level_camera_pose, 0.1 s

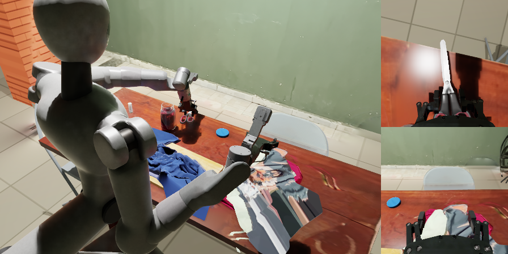R 245 652 826, 47 30 83, 87 1 -50, 70. L -9 849 1276, 12 92 37, 96 -1 -28, 31. Camera 891, 0 59 81, 100 0 0
R561663457547530583587501450070 L498712569512592537596499472031

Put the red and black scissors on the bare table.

L497712570512592538596498472000
